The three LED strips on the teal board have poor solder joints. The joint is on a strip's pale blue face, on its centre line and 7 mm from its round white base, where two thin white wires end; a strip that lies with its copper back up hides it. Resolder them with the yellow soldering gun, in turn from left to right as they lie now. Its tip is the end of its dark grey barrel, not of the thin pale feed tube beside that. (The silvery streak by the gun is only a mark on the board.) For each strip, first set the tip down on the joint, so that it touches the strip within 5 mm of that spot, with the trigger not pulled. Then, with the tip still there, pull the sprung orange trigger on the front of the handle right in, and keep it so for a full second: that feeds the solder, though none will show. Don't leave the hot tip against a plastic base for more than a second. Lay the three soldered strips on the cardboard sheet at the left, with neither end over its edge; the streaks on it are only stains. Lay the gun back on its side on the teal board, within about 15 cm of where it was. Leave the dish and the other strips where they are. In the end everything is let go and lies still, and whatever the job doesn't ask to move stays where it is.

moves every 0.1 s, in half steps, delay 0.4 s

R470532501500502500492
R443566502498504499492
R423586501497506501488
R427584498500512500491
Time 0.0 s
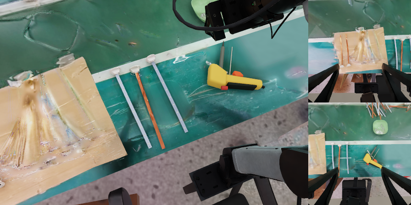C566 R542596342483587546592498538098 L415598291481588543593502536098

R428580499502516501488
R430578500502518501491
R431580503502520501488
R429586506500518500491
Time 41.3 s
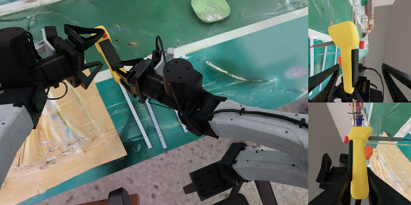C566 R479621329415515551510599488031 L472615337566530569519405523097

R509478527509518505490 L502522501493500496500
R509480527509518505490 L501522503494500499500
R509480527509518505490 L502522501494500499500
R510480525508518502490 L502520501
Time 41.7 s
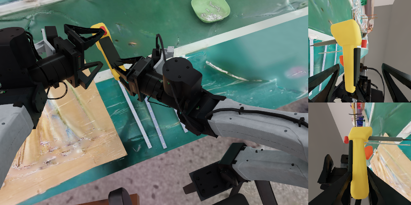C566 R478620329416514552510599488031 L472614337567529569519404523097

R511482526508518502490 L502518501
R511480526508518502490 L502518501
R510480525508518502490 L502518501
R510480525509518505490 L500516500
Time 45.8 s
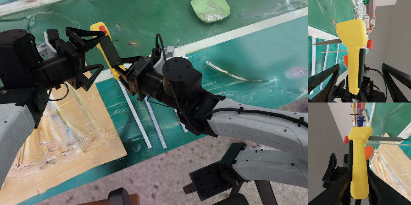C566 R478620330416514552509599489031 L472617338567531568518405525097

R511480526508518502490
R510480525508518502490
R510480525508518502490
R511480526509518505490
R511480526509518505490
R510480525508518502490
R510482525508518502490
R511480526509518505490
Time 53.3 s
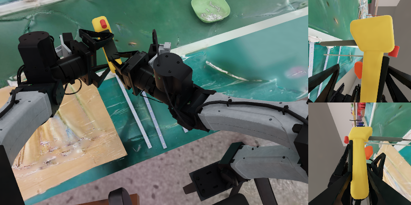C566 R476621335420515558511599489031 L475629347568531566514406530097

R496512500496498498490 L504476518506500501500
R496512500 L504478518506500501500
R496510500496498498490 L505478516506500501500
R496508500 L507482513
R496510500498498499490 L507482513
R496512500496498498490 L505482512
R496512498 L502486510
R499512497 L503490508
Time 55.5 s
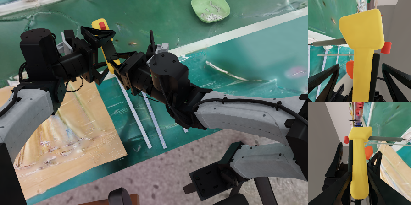C566 R475624336421518558513598488031 L476628348568530567514405528097

R501512498
R501512498
R501512498 L499498502500500500460
R501512498 L498500504500500500460
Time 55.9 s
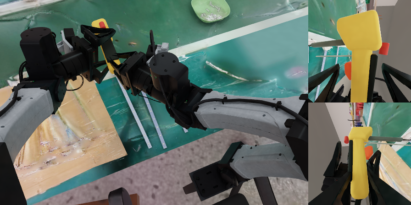C566 R475624336421518558513598488031 L476627349568529567514405527097

R502510496 L499500502500500500460
R502512496 L499494502501500498474
R501510494 L500490500503500499484
R501510494 L499498497498500499493
R501510494 L497498496500500500493
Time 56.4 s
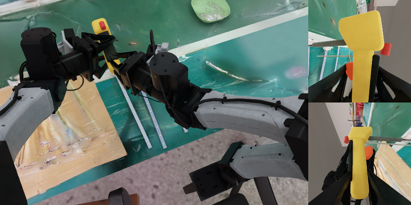C566 R475624336421518559513598488031 L476629349568530567514405528049

R501510494 L499498497500500500493
R501510494 L497496496
R501510494 L497496496
R500510496 L499494497
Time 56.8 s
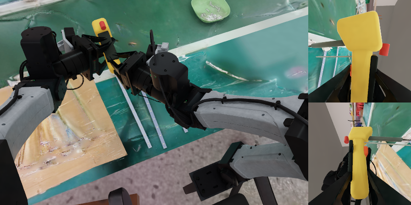C566 R475624336421518559513598488031 L476628349568529567514405527041

R500510496 L499492497
R502510496 L497492496
R502510496 L497492496
R500510496 L499492497
R500510496 L499492497
R500510496 L497492496
R502508496 L497492496
R502510496 L497492496
R500508496 L499492497
R500508496 L499492497
R502510496 L499492497
R500508496 L499492497
R500510496 L497492496
R502508496 L499492497
R500508496 L499492497
R500508496 L499492497
R502508496 L499492497
R502510496 L499492497
R500508496 L499492497
R500508496 L499492497
R502510496 L501490498501500498540
R502508496 L501488498501500498540
R500510496 L501486498503500499540
R500510496 L501484498503500499519
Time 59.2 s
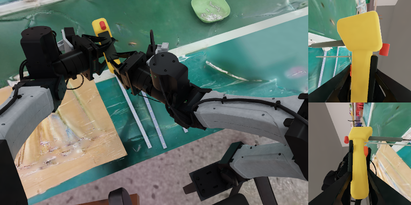C566 R475624336421518559513598488031 L476628349568530567515405527041

R506482492503500504490 L493460483508500506509
R511454488508500511490 L488436467511498513500
R518428482514500516490 L484406458519498519500
R524404481518500523490 L479392458527496523500
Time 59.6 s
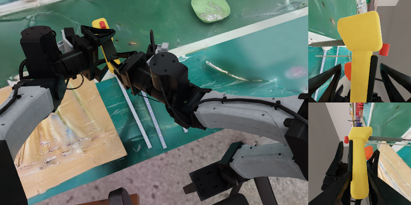C566 R475624336421518559513598488031 L476627349568530567513405529097

R528388481523500525490 L479396458527496525500
R532388481523502525490 L480406456525496526500
R537404485517502515490 L496426473519496516500
R543416491511504506490 L509440491512498506500
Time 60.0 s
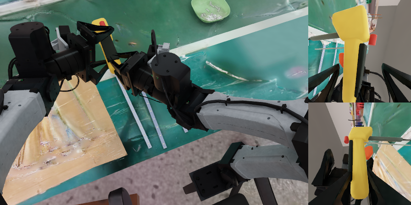C566 R476619334420514558509599489031 L476615342567532567518405527097

R554420496508504497490 L529466501502500496500
R557402503510506498490 L544484502494500490500
R545390505519506507490 L535492502494500490500
R525394504524504515490 L516510504497498494500
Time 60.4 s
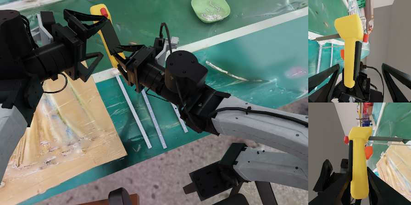C566 R480611331418509557505599491031 L474600336563530571525405518097

R512416502523502512490 L502520505
R512436504518502509490 L500534504
R512438506518504509490 L502544501
R512444506518504509490 L503552499493498501500
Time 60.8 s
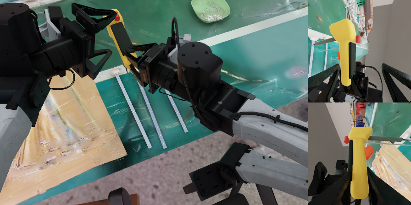C566 R486607330420515557509599487031 L480598336565529570521404521097

R512448506518506509490 L503550499
R512454506516506508490 L501554498493500501500
R514460507517506506490 L501552498495500502500
R514468507517506506490 L501552498
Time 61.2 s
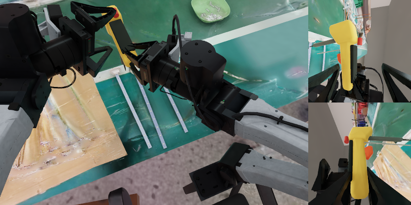C566 R486606330419515557509599488031 L480598336565527571520404518097

R512472506517506506490 L501554498493500501500
R514478507515506506490 L501548498493500501500
R514482507512506502490 L501544498493500501500
R512480506512506502490 L501540498493500501500
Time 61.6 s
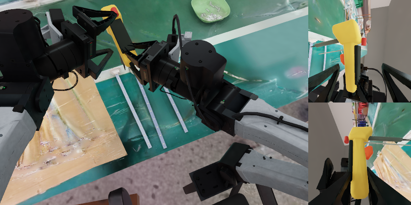C566 R486605330419513557508599489031 L480601336565527571520404518097

R514478507512506502490 L501540498493500501500
R514478507512506502490 L501540498493500501500
R512478506512506502490 L501540498493500501500
R514478507512506502490 L501538498493500501500
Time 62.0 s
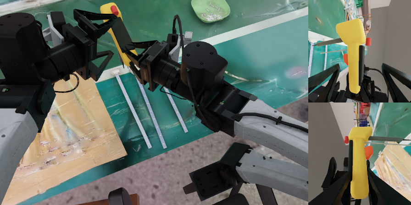C566 R486605330418511557507599490031 L480602336565527571520404518097

R514478507512506502490 L501538498493500501500
R514478507512506504490 L503532499
R514478507512506502490 L502528501
R514478507512506502490 L502528501
R514478507512506502490 L502526501
R514476507512506504490 L502526501
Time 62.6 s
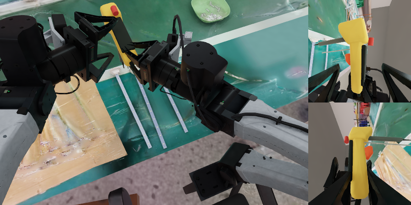C566 R486605330418511557507599490031 L480603336565527571520404519097

R514476507512506504490 L502526501
R511478506512504504490 L502526501
R512478504510504503490 L502526501
R512480504510504503490 L502524501
R512480504510504503490 L502518501
R512482504510504503490 L500510500
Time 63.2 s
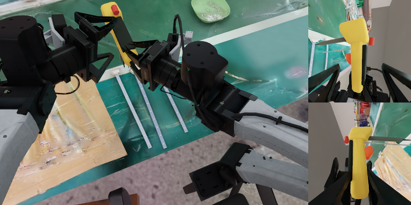C566 R486605330419511557507599491031 L480604336565528571520404519097

R510482503510504503490 L499506502
R510482503508504502490 L499506502
R510480503510504503490 L499504502
R510478503510504503490 L499504502
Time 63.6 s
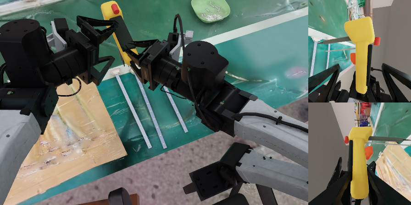C566 R487605331419511557507599491031 L480606336565529571520404521097

R510480503510504503490 L499506502
R510480503510504503490 L499504502
R510480503509504505490 L499506502
R510480503509504505490 L499506502
R510480503507504504490 L499506502
R510480503508504502490 L499506502
R510480503508504502490 L499506502
R510480503507504504490 L500504500
R510480503507504504490
R510480503508504502490
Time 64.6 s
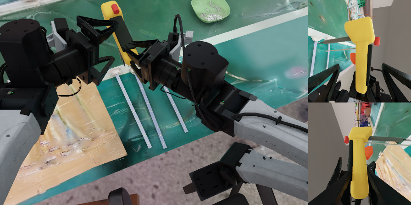C566 R487605331419510557507599492031 L480606336565529571520404521097

R510480503508504502490
R510480503507504504490
R508480502507504504490
R508480502508504502490
R510480503508504502490
R510480503507504504490
R510480503507504504490
R510480503508504502490
R510480503508504502490
R510480503507504504490
R510480503507504504490
R510480503508504502490
R508480502507504504490
R508480502507504504490
R510480503508504502490
R510480503508504502490
R510480503507504504490
R510480503507504504490
R510480503507504504490
R510480503508504502490
R510480503508504502490
R508480502507504504490
R508482502507502504490
R508482502507504504490
R508482502507504504490
R508484502507504504490
R510484503507504504490
R510484503505504503490
R508484502506504501490
R508484502506504501490
R508484502505504503490
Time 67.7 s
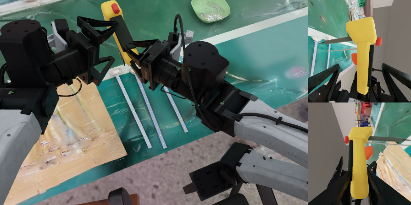C566 R487605331419510557507599492031 L480607336565529570520404521097

R509484505505504503490
R530502498509504505490 L522516496503500504500
R552520491513504509490 L546530490508500506500
R564532486513504509490 L559536486507500508500
R552528486512500506490 L547528488507498508500
R528524499506496501490 L520518508504494502500
R508518511501494498490 L502514522501492498500
R499518515500494496490 L495518527496494495500
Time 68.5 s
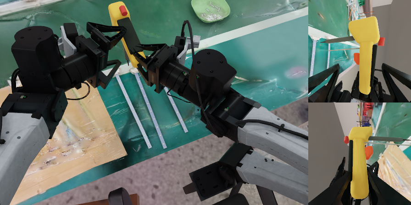C566 R494608330421505561503600496031 L488612334566530569523405519097

R495518513498494495490 L498526521490496493500
R495512509 L499516520492496494500
R496506507501498498490 L498504517493496492500
R496502507501498498490 L498500517495496493500
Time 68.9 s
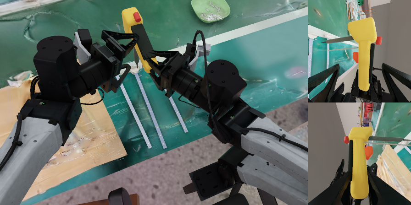C566 R497613331420505560503600495031 L490615335565529571524405517097

R497504510 L497496519495498493500
R497502510502500496490 L499490520497498494500
R497500510502500496490 L497486523497498492500
R496498512 L496480525499498493500
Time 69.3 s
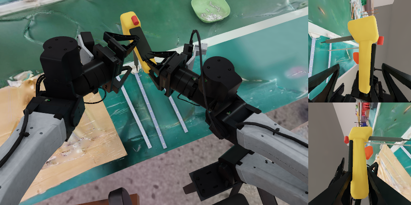C566 R497616332419508558505600492031 L491619337564531570523405521097

R496498512501500498490 L495476527500498491500
R497492510 L495470522502498492500
R498482508 L495470518504498493500
R498480508506500501490 L496468516505498494500
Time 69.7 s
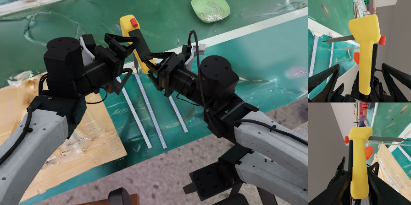C566 R496618333419511557507599490031 L491622338564533569522406525097

R498480508506500501490 L496468516505500496500
R500480509506502501490 L496468516505500496500
R500478509506502501490 L496468516505500496500
R500478509506502501490 L497472514505500496500
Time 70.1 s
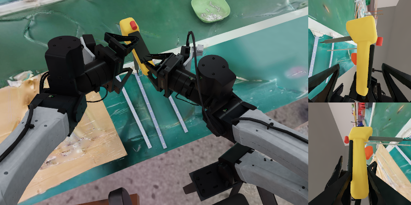C566 R496620333419513557508599488031 L490622339564533569520406527097

R500478509506502501490 L497474514505500496500
R500478509508502502490 L497474514505500496500
R500478509508502502490 L497474514505500496500
R501478507506502501490 L497474514505500496500
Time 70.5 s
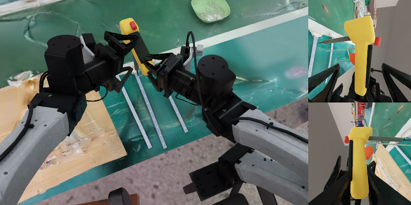C566 R496620333419513557508599488031 L490622339564533569520406526097

R501478507505502503490 L497474514505500496500
R501476507505502503490 L497474514505500496500
R500476509507502504490 L496476512
R498476508507502504490 L499484506
R499476506505502503490 L501490503
R499476506505502503490 L502494501
R499476506507500504490 L502494501
R499476506507500504490 L502494501
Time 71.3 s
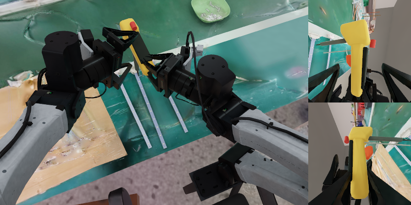C566 R496620333419514557508599488031 L490619341564531570519405525097

R499476506507502504490 L502494501
R499476506505502503490 L502494501
R499476506505502503490 L502494501
R499476506507500504490 L502496501
R499476506507500504490
R499476506507502504490
R499476506505502503490
R499476506505500503490
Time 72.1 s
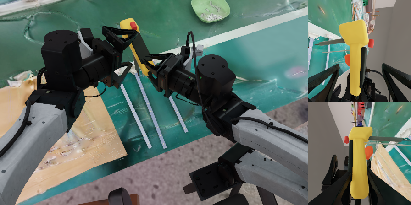C566 R496620333419514557508599488031 L490618341565531570519405524097

R499476506507500504490
R497476505507500504490
R497476505507500504490
R497476505505500503490
R497476505505500503490
R497476505507500504490
R497476505507500504490
R497476505507500504490
R497476505505500503490
R497476505505500503490
R497476505507500504490
R497476505507500504490
R497476505507500504490
R497476505505500503490
R497476505505500503490
R497476505507500504490
R497476505507500504490
R497476505505500503490
R497476505505500503490
R497476505507500504490
R497476505507500504490
R497476505505500503490
R497476505505500503490
R497476505507500504490
R497476505507500504490
R497476505505500503490
R497476505505500503490
R497476505507500504490
R497476505507500504490
R497476505505500503490
R497476505505500503490
R497476505507500504490
R497476505507500504490
R497476505505500503490
R497476505505500503490
R497476505507500504490
R497476505507502504490
R497476505505500503490
R499476506505502503490
R499476506507502504490
R499476506507502504490
R499476506507502504490
R499476506505500503490
R499476506505500503490
R497476505507500504490
R497476505507500504490
R497476505505500503490
R497476505505502503490
R497476505507500504490
R499476506507502504490
R499476506505502503490
R494470512507500504490 L503510515496498498500
R488462519507500504490 L506522528493498496500
R484464523505500503490 L508532536491498495500
R485464521507500504490 L509534534488496496500
R489468517507500504490 L508522524491496495500
R490474515505500503490 L507514522493496496500
R490470515507500504490 L508514520495496497500
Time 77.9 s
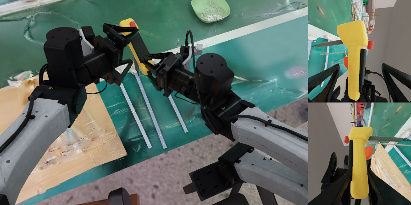C566 R495620335419515557509599487031 L491621345565531570517405526097

R490468515507500504490 L506514519
R491468513507500504490 L505516516495496497500
R491466513507500504490 L505514516496496498500
R492466512507500504490 L505510512
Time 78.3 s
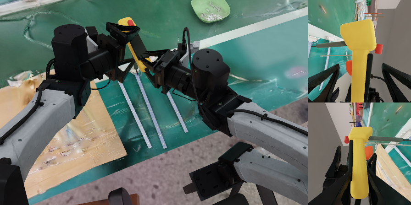C566 R494621336419517557510598486031 L491624349565532569515406530097

R493468510507500504490 L503508506
R495476506507500504490 L501504503
R497484505505500503490 L501502503
R497486505 L501504503
